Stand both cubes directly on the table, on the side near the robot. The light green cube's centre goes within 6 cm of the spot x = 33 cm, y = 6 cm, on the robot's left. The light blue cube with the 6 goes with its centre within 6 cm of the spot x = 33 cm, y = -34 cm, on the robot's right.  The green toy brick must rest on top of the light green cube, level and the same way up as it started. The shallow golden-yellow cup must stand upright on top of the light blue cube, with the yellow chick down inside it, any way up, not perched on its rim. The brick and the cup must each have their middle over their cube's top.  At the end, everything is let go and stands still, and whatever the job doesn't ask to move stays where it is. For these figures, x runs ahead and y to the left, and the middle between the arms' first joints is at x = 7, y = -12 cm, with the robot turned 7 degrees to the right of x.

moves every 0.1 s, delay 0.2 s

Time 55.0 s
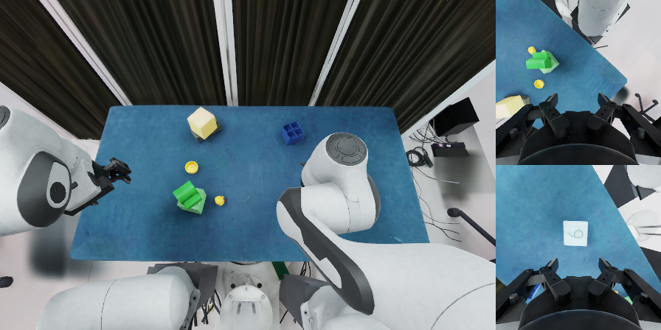C568 R543676299502600503439504421085e559547202 L412652294500600500421500439085e440563179

R457491508496502502500
R454493510495502502500
R452494510495502502500
R446493512495502502500
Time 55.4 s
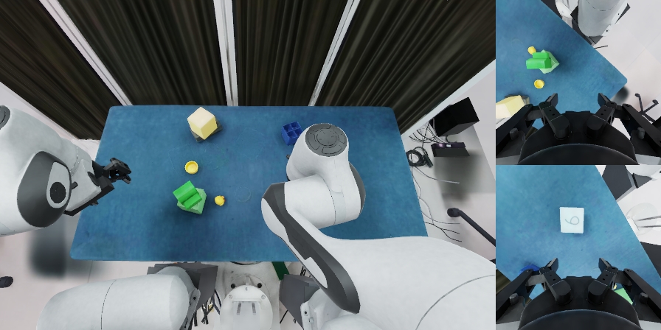C568 R533673303502600504439504421085e558546204 L412652294500600500421500439085e440563179

R455495509495501501500
R453495509495501501500
R452496510495501501500
R448496513496501500500
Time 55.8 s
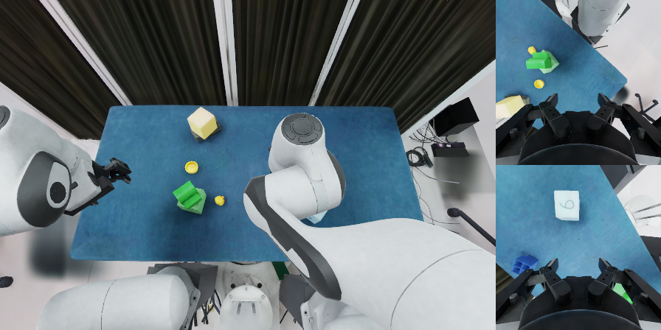C568 R522671306501600504438503421085e556546210 L412652294500600500421500439085e440563179

R458497509496501500500
R456498510495501500500
R454499511495501500500
R449498513496501499500
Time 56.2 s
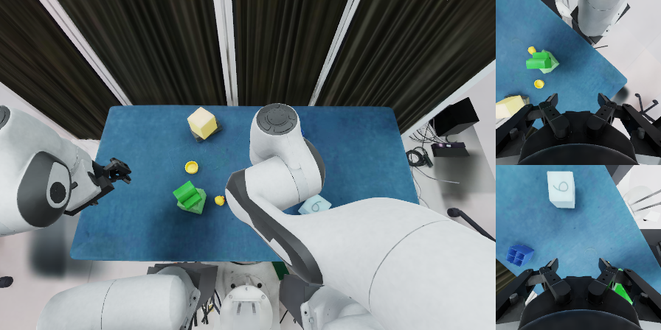C568 R511670310500600504438503421085e554546217 L412652294500600500421500439085e440563179

R457499509496501499500
R455500509495501500500
R453501510495501500500
R448501513496501499500
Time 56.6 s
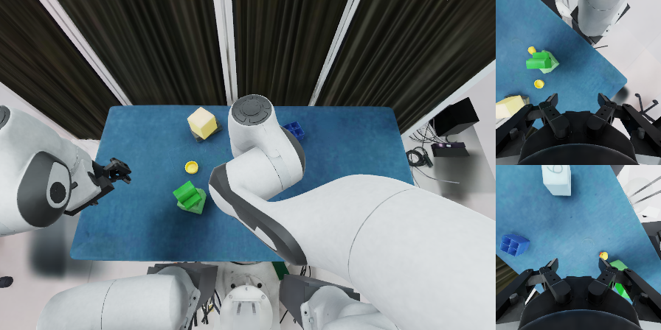C568 R500669314500600504438503422085e553547224 L412652294500600500421500439085e440563179

R457501510496501499500
R455503510496501499500
R453504511495501500500
R448504513496501499500
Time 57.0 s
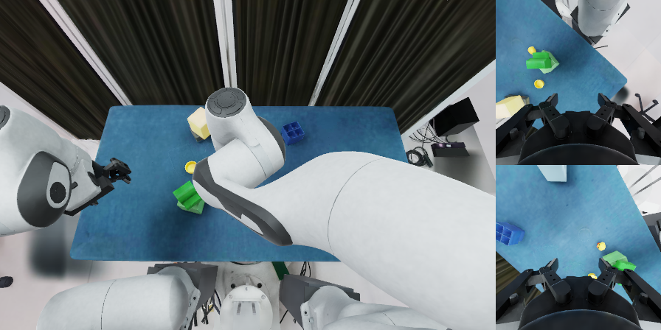C568 R489669318500600504438503421085e551549233 L412652294500600500421500439085e440563179

R457503509496501499500
R455505510496501499500
R454507511496501499500
R449508513496501499500
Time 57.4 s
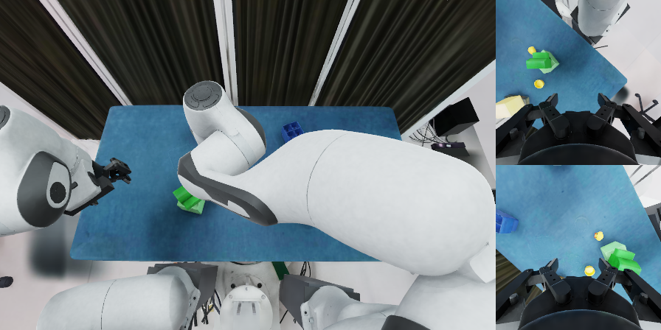C568 R479670322500600504438503421085e548552242 L412652294500600500421500439085e440563179

R457507509496501499500
R457511510496501499500
R457515512496501499500
R453517514497502499500
